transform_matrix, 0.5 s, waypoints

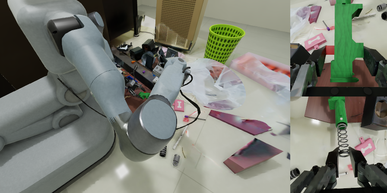R 351 -280 269, 19 31 -93, 93 24 27, 19. L 340 -111 144, 35 -85 -39, -93 -27 -25, 57. Camera -97 -660 893, 43 53 -74, 77 -63 0
right matrix: -0.307 0.933 0.187 0.351 0.920 0.240 0.311 -0.280 0.245 0.267 -0.932 0.269; gripper: 0.019
left matrix: -0.113 -0.930 0.350 0.340 -0.448 -0.267 -0.853 -0.111 0.887 -0.254 -0.386 0.144; gripper: 0.057

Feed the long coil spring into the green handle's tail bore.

right matrix: -0.307 0.933 0.188 0.352 0.919 0.240 0.312 -0.277 0.246 0.268 -0.931 0.266; gripper: 0.000
left matrix: -0.114 -0.930 0.351 0.340 -0.448 -0.267 -0.853 -0.111 0.887 -0.254 -0.386 0.144; gripper: 0.017
